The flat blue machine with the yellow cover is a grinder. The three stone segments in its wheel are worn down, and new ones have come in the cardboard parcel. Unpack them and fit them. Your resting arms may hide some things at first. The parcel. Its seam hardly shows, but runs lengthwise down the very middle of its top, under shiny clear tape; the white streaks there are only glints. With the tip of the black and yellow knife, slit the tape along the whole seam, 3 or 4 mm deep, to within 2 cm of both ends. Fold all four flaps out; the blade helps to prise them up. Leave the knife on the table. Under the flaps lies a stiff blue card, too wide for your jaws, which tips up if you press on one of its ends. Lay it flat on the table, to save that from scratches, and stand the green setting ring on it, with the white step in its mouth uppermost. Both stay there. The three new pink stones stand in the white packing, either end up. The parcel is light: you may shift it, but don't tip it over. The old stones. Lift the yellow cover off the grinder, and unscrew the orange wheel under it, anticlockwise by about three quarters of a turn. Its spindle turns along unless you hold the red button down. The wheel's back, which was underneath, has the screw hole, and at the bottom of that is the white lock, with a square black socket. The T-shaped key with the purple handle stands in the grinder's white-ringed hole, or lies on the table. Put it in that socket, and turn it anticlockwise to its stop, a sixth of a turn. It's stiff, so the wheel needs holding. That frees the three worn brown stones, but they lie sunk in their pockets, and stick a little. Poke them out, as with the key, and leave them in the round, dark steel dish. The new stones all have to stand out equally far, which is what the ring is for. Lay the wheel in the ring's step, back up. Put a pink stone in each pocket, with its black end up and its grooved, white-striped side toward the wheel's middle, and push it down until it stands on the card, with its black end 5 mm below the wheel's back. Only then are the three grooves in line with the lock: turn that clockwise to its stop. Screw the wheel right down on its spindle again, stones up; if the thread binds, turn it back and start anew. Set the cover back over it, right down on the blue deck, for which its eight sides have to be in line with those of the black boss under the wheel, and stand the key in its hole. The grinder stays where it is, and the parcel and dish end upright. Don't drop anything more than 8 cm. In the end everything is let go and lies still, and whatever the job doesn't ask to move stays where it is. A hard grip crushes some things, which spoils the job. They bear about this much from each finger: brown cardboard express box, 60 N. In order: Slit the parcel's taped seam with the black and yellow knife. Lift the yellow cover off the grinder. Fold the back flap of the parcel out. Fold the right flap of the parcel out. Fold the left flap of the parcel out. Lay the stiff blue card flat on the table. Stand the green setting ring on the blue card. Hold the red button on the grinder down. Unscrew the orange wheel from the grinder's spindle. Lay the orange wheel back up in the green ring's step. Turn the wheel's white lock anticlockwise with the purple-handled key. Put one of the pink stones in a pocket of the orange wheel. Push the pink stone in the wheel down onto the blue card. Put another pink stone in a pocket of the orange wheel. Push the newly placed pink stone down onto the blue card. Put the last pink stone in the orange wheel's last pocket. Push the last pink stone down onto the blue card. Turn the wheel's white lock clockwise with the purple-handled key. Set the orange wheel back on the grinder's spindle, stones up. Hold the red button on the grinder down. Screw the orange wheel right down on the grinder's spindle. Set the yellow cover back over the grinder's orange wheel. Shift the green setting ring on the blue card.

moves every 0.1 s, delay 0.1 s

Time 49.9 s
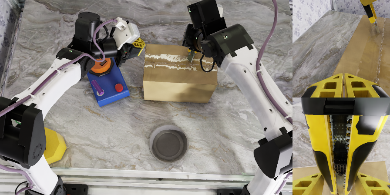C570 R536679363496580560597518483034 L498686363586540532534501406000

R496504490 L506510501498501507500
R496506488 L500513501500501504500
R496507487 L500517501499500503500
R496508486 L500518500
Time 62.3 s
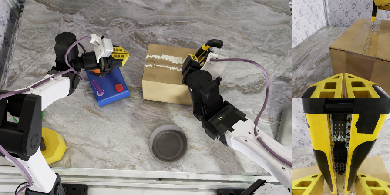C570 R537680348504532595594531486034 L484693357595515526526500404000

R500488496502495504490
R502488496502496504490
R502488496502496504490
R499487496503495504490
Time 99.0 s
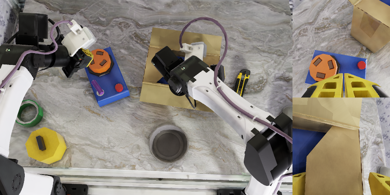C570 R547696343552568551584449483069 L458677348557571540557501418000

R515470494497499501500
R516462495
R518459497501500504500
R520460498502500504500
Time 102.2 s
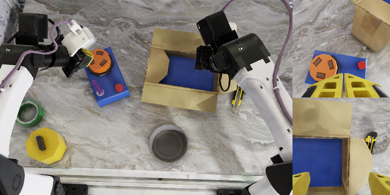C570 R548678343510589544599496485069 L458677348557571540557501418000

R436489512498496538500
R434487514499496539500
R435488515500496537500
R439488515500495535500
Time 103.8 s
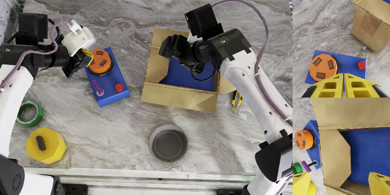C570 R518683348457584533584551479069 L458677348557571540557501418000

R482492504503495510500
R483492504503495510500
R483492504503495509500
R485492504503495508500
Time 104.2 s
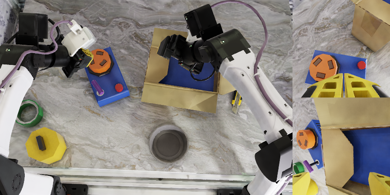C570 R516683348455583533582553480069 L458677348557571540557501418000

R488494503503496507500
R492495502502497505500
R495497502502499503500
R498496501
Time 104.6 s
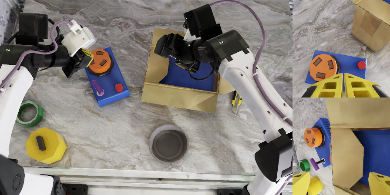C570 R513682349449580533580558483069 L458677348557571540557501418000

R500497501
R501498500
R502499499
R502499499
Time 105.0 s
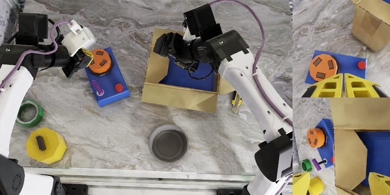C570 R512682349448579533579559484069 L458677348557571540557501418000

R502499499
R502498499
R502498500
R501498500
R501498499
R501498500
R502503500502499500500
R503508500505497501500
R499515501505498502500
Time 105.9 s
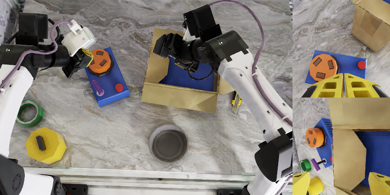C570 R513684349448579533579559483069 L458677348557571540557501418000

R495515504506498503500
R492515504505498502500
R492519500502498501500
R489511500
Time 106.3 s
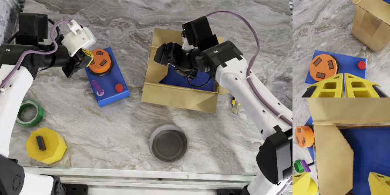C570 R513693348449580532580558484069 L458677348557571540557501418000

R487503502
R485498506
R485498508
R485498510
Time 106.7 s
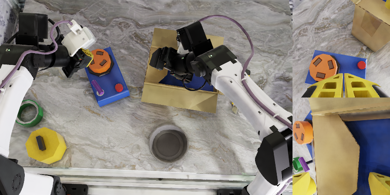C570 R509695346447579530580558486069 L458677348557571540557501418000

R484498512
R488498511
R493499511
R495492507500501499500
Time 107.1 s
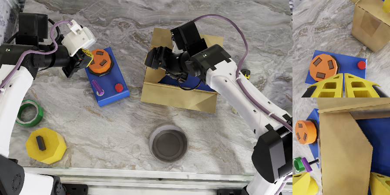C570 R506695346447579530580558486069 L458677348557571540557501418000

R495484504499501498500
R493477504
R491475503
R488480502498501498500
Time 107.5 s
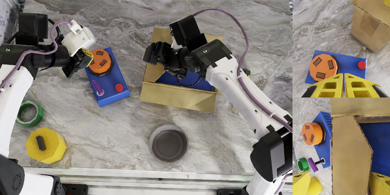C570 R505688348447578532579559486069 L458677348557571540557501418000

R488487501496501497500
R485493501495501496500
R484496502495502496500
R480499504497502496500
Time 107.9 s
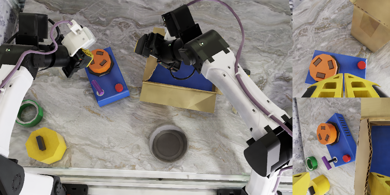C570 R498679349445577532578561488069 L458677348557571540557501418000

R477501506498502497500
R476506507499502497500
R476510508499503497500
R478516509499503497500
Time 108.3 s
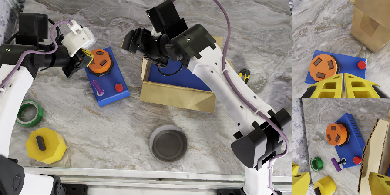C570 R490677350444576533578562489069 L458677348557571540557501418000

R478519510499503498500
R481523511500503499500
R482525512501503500500
R488529510501503499500
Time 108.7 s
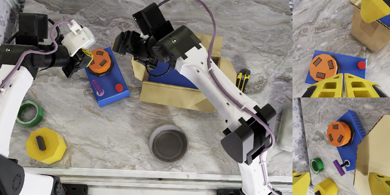C570 R483681351444577532578561488069 L458677348557571540557501418000

R494539506499503496500
R498536505498502495500
R499524506499502497500
R500501507
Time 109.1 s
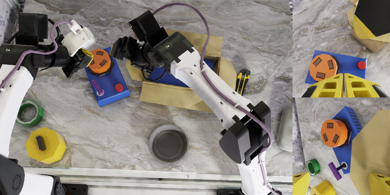C570 R482688350446578531579560487069 L458677348557571540557501418000

R502487504500502498500
R501470506501502499500
R499458508503502501500
R502475505
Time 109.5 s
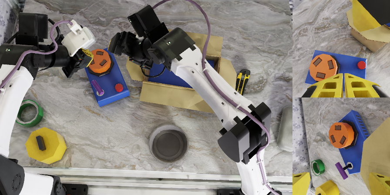C570 R480679352443575534577563489069 L458677348557571540557501418000

R505501501497502495500
R507521499494502493500
R506523501494502493500
R505519502496502494500
